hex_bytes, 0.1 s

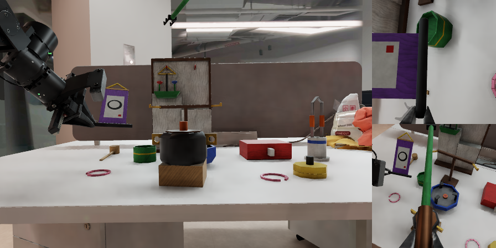R 52 -215 310, -34 44 83, 93 1 38, 14. L -218 8 526, 41 60 69, 11 72 -69, 8. Camera 118, 0 3 100, 100 2 0

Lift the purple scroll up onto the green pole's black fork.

800800800800800800FFF88D7B08338C27DB86FFFF
